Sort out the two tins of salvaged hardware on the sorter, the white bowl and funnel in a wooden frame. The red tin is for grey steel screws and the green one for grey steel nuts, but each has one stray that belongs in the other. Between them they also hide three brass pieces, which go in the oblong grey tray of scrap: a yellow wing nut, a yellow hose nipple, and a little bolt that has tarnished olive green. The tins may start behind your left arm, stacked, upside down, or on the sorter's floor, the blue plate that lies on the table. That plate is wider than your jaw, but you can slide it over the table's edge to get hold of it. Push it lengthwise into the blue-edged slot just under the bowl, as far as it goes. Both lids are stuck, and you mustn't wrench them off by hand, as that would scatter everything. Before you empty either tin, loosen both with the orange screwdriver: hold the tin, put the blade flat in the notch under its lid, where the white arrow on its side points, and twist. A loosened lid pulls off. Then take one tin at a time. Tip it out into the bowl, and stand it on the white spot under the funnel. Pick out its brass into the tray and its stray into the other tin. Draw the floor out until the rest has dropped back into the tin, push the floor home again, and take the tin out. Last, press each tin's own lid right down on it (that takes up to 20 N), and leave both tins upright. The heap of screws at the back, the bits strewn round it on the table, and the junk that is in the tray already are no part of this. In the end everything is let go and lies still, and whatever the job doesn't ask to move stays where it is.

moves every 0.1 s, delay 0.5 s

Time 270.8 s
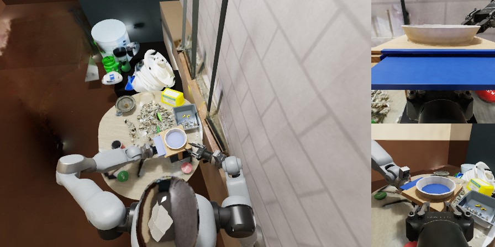C563 R501775356423539551555499583037e577764232 L489805368588535532535498406071e368716303

R501507498 L472496489e486495477
R506493495498501499500 L474495488e487496476
R512479492498502499500 L475495488501498499490
R510477494 L485495491
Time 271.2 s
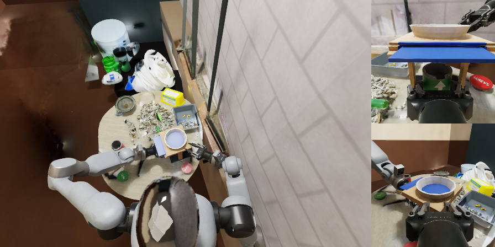C563 R501775356423539551555499583037e577764232 L478805364588535532535498406071e363713297

R513485493502506500500 L486495488
R520493489502512501500 L481493484501498499490
R523494486502515502500 L474495480500497500490
R524495486501515502500 L477495478500498499490
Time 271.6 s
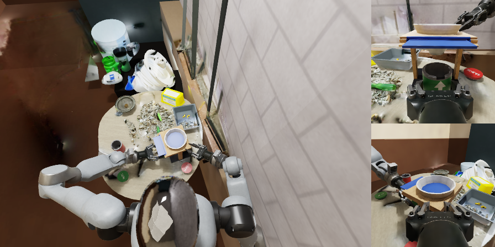C563 R502775355424541551556501583037e577764231 L467805359588535532535498406071e359710290

R524496486501515501500e483475455 L479493480501498498490e491491476
R524496486502515501500e487470457 L477495480500497499490e491491475
R512497490501507501500 L478495481
R503498496 L482493484501498499490
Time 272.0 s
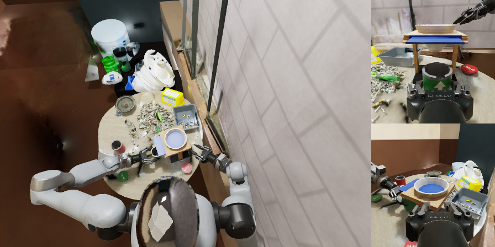C563 R510769351431540560566500575037e574760220 L457805353586535536538499408071e355706282

R500496501 L488494489
R500496500e517494500 L490498490500499499490
R500496500e520493500 L492499492
R497498499 L491500493500499500490
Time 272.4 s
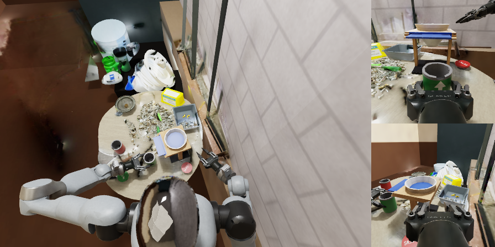C563 R520769347444538574580500560037e568751203 L446804344585535539542498409071e352702273

R497497500 L493500496
R498497500 L497501499
R498497500e510496500 L500503501
R499496500e512495500 L501505502
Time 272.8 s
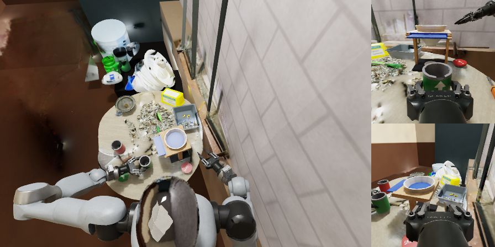C563 R521768347445538574581500559037e570749202 L441804339585534540544498410071e350699269

R498497499 L501504501e501508497
R498497500 L501504501e501508496
R498497500 L500503502
R498497500 L501500502
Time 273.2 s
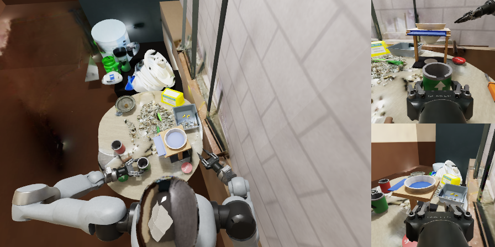C563 R521769346445538574580500559037e572748202 L438805337584535541544498410071e350699268

R498497500
R498497501
R499497500
R499498500
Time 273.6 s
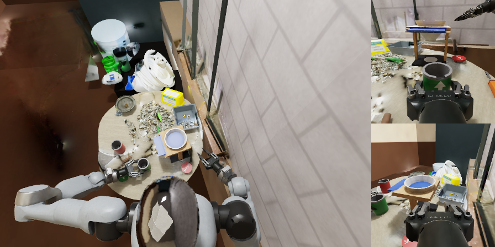C563 R521769346445538574580500560037e575747202 L439808337584535541544498410071e351701268

R500498501
hold
hold
L500500500500499500522
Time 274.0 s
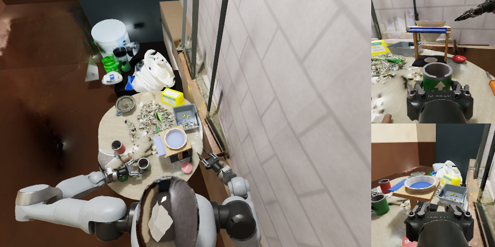C563 R520768346445538574580500560037e575747202 L439808337584534541544498410071e351702268

L500500500500499500522
L500500500500500500518
L501499500501501500505
hold
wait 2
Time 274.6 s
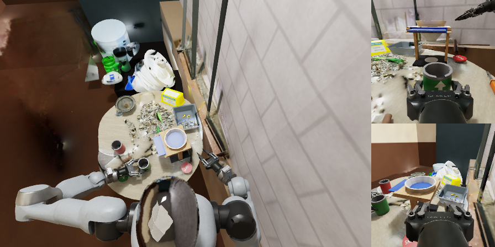C563 R520768346444538574580500560037e575747202 L439808337584534542545499411073e351702268

L490493496
L479488490
L471487488
L474488486499500501500
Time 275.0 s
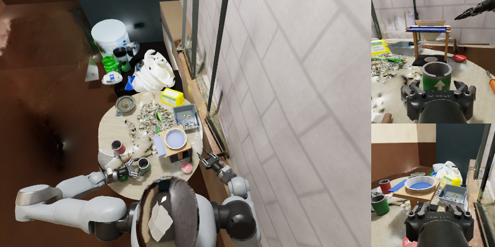C563 R520768346444538574580500560037e575747202 L439808337584535541544499410091e350701268

L473493486497499504500
L473496486496500506500
L473499486496500508500
L472500488497500508500
L473501487496500508500
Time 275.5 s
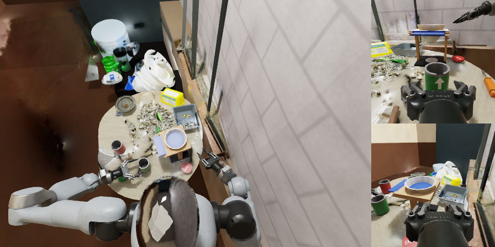C563 R520768346444538574580500560037e575747202 L432804334584534542544499410091e349697265

L473502487496500509500
L473501488496500509500
L474501488496500508500
L486499494498500504500
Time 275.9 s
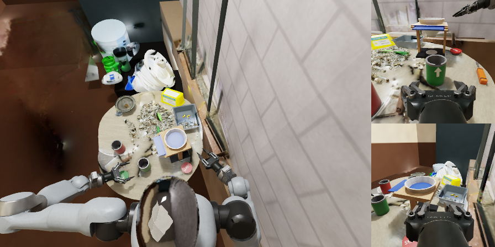C563 R520768346444538574580500560037e575747202 L418803327580545540545499411091e348687258

L487500494498500504500
L484501492498500506500
L482500492498500506500
L492499496
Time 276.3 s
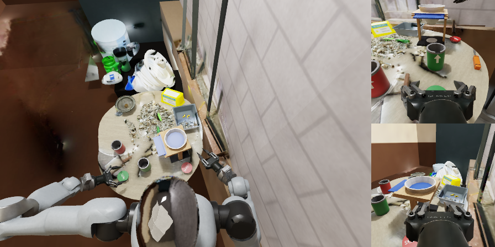C563 R520768346444538574580500560037e575747202 L406805321573558536545499411091e349679253

L494500497499500502500
L492500496498500502500
L492500496498500502500
L493500497499500503500
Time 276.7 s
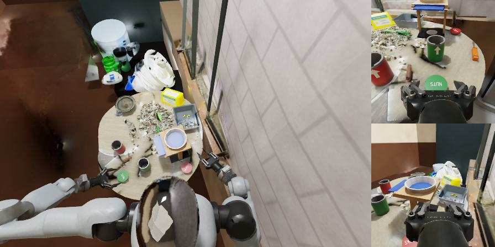C563 R520768346444538574580500560037e575747202 L399806317568564534545499411091e349675251

L492500497
L493499497499500502500
L494500496
L494500497499500502500
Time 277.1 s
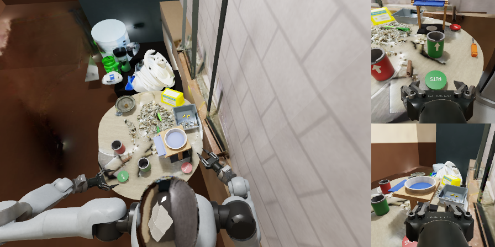C563 R520768346444538574580500560037e575747202 L396806316567567533545498411091e350673250

L497500498
hold
hold
hold
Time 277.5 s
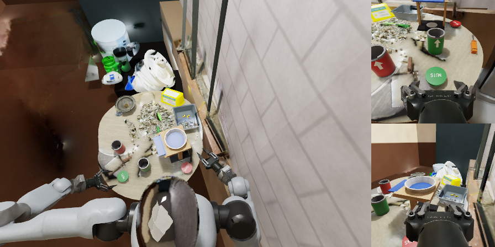C563 R520768346444538574580500560037e575747202 L393806315565569532545499411091e350672249

hold
hold
L508505504
L516510508
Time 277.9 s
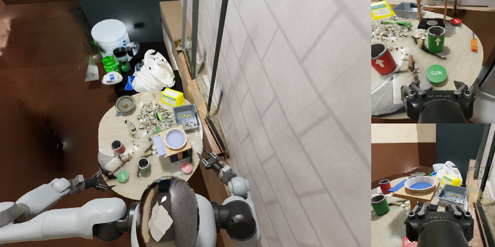C563 R520768346444538574580500560037e575747202 L392806314563571531545499411091e350672248

L515506506
L513505505
L511508506
L515508507
L508504504
L506504504
L506505504
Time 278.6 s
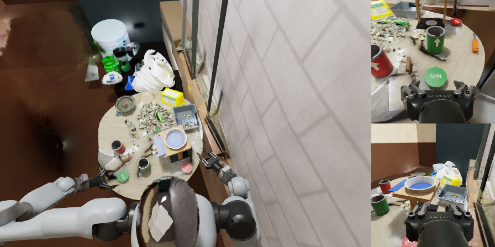C563 R520768346444538574580500560037e575747202 L396809316563571531545498411091e349674250

L507506504
L505505503
L504505503
L504505502
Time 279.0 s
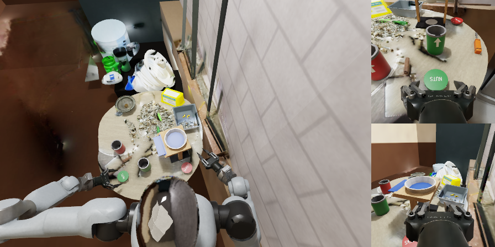C563 R520768346444538574580500560037e575747202 L400812317563571531545498411091e349677252

L503505502
L502504501500500500460
L500502501500500500460
L499502500500500500460
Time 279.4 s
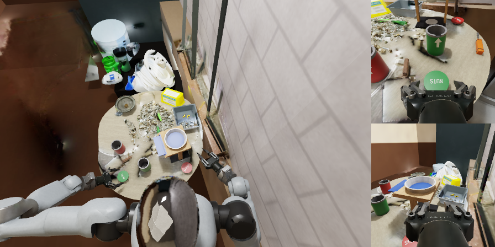C563 R520768346444538574580500560037e575747202 L402813319563571531545499411091e349679253

L499502500500500500460
L499502500500500500460
L499502500500500500460
L499502500
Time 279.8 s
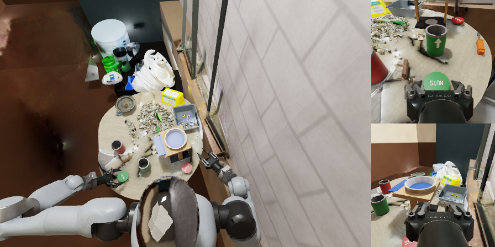C563 R520768346444538574580500560037e575747202 L403814320564571531545499411080e349680254

L499502500
L499502500
hold
hold
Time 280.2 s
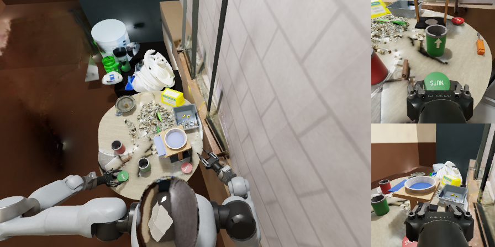C563 R520768346444538574580500560037e575747202 L403814320564570531545499411070e349680254

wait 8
L503482502
L508462504
L518449510
L526450511
L529451510
L527451510
L518470506
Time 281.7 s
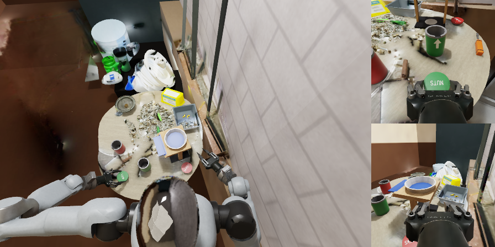C563 R520768346444538574580500560037e575747202 L403811319563571530545498411070e349677252

L509489502e502493500
L502499499e501495503
L502498501
L502498501
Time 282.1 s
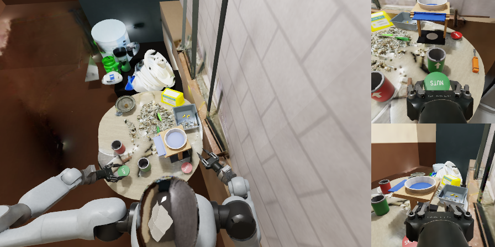C563 R520768346444538574580500560037e575747202 L410794323563571531546498411070e351668244

L502498501
L502498501
L502498501
L502498500
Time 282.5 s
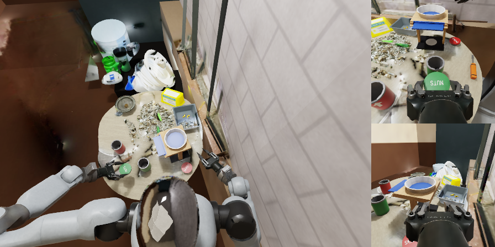C563 R520768346444538574580500560037e575747202 L414787324563571531545498411070e352665242

hold
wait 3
L512500506
L524501511
L533501513
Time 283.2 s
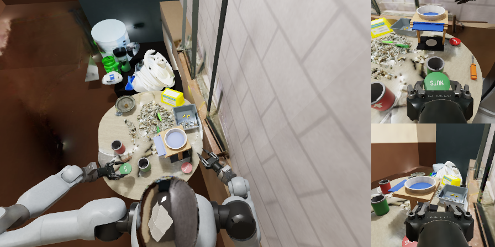C563 R520768346444538574580500560037e575747202 L414787325564571531545498411070e352665242

L532501514
L531500514
L531500514
L530501513
L526501511
L517501508
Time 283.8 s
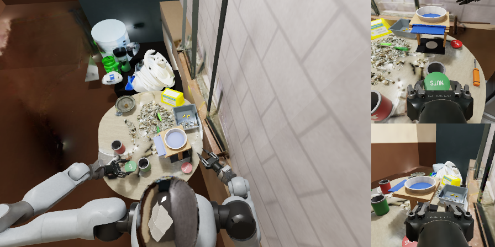C563 R520768346444538574580500560037e575747202 L423788329563571531545498411070e351669245

L508506504
L504511502
L501513501
L499511500
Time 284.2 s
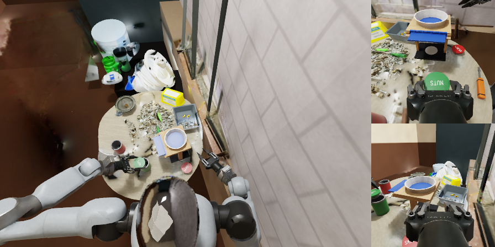C563 R520768346444538574580500560037e575747202 L434789335563571531545498411070e349677251

L498509500
L499506499
L499506499
L498508498
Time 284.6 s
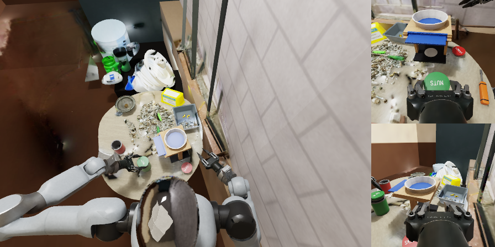C563 R520768346444538574580500560037e575747202 L438791336564570531545499411070e349681254

L497510497
L496512496
L495512495
L495510495
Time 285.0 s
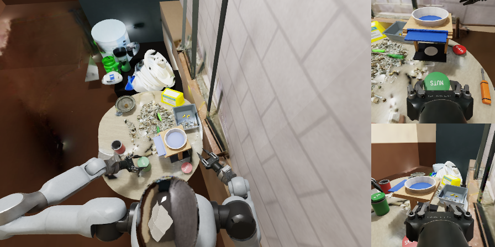C563 R520768346444538574580500560037e575747202 L438793337564570531545499411070e348682255

L496508496
L496508496
L496507496
L496506497
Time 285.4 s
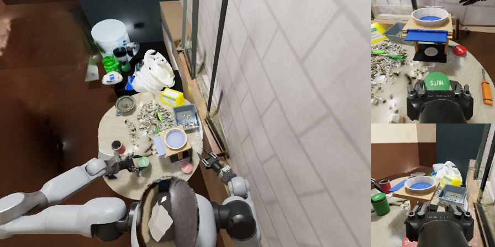C563 R520768346444538574580500560037e575747202 L438794337565569532545500411070e348683255

L496506497
L497506497
L497506497
L496506497
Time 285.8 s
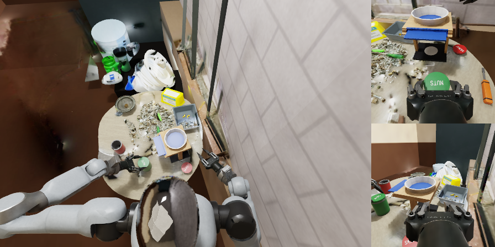C563 R520768346444538574580500560037e575747202 L438795337564569532545500411070e348683256

L496506497
L496506497
L496506497
L496506497
L496506497
L499502498
L501499500
L501500500499500501518
L501500500500500501518
L501500500500500500515
L502499500500500499505
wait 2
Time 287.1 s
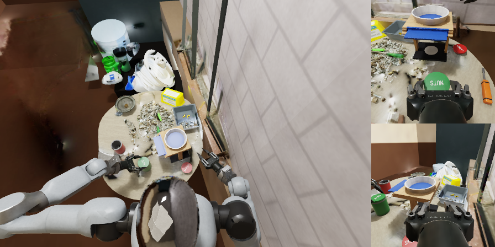C563 R520768346444538574580500560037e575747202 L438795337564570532545499411070e348683256

hold
L491495497
L482492492
L474492491
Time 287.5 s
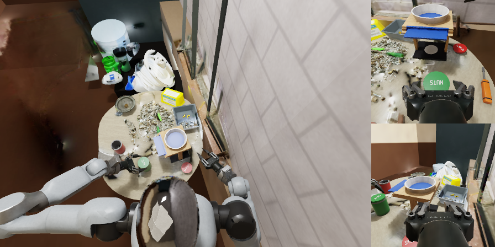C563 R520768346444538574580500560037e575747202 L438795336563571531545499411087e348683256

L476492490
L477493492
L481494493
L484495494
L491497497
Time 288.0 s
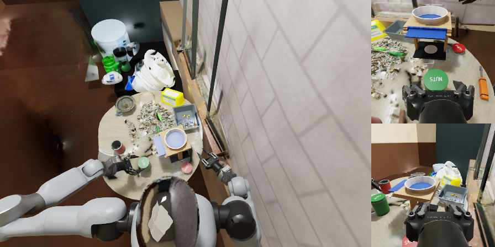C563 R520768346444538574580500560037e575747202 L434793334564570531545499411087e349679253

L492498498
L492497497
L490498497
L492498498
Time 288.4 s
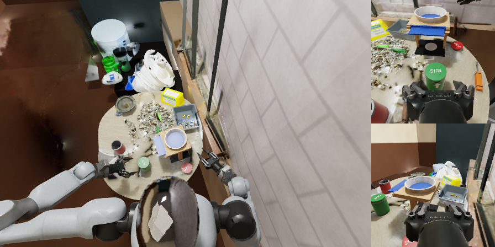C563 R520768346444538574580500560037e575747202 L426790330564570531545499411087e350672248

L492497498
L492497498
L493498498
L496499499
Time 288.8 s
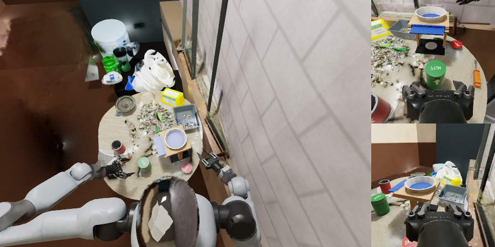C563 R520768346444538574580500560037e575747202 L423789329564570531545499411087e350670246

L498500500
hold
hold
L512498499501499500500
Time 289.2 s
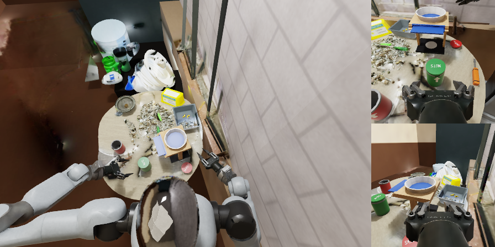C563 R520768346444538574580500560037e575747202 L420788328564570531545499411087e351668245

L526497499501498499500
L537495495500498498500
L538495495
L538495495501499498500
L537494496501498498500
L536496494500498498500
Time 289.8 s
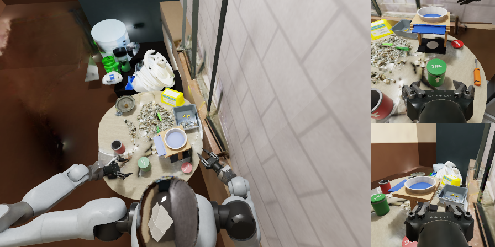C563 R520768346444538574580500560037e575747202 L422788328563570533547500412087e351668245

L537496495501498498500
L536499495500498498500
L536500495500499498500
L535503496501499498500
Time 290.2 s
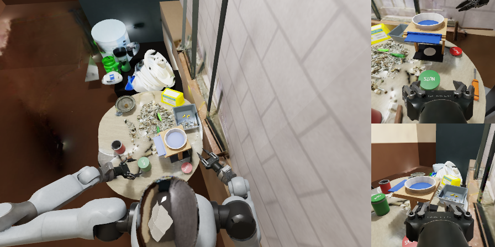C563 R520768346444538574580500560037e575747202 L435786328563569536550500413087e350670247

L534504495501499498500
L533507495500498498500
L532509496
L531511495500499498500
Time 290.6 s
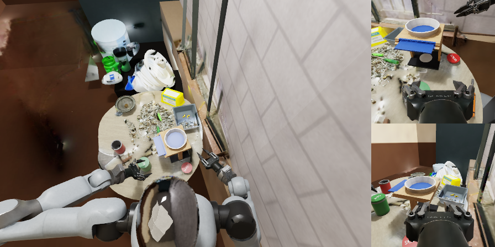C563 R520768346444538574580500560037e575747202 L449786327562568539554500416087e349676251

L530512496501498498500
L529516496
L528518497500498499500
L526518499e511542510
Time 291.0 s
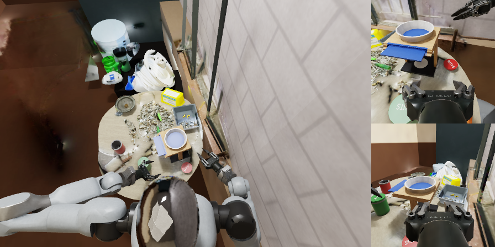C563 R520768346444538574580500560037e575747202 L462789327562566542556500417087e349687259

L527518497500498499500e513542507
L524516501501497499500
L520514499
L515512499501499500500
